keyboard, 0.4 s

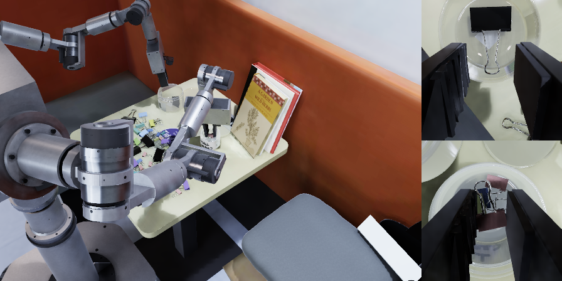R -5 886 975, 6 97 24, 99 -3 -14, 19. L -180 820 1192, 14 99 2, 10 0 -99, 30. Camera 939, 0 69 72, 100 1 0

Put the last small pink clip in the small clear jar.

R> a4 f9 w1 q1 z11 L> x1
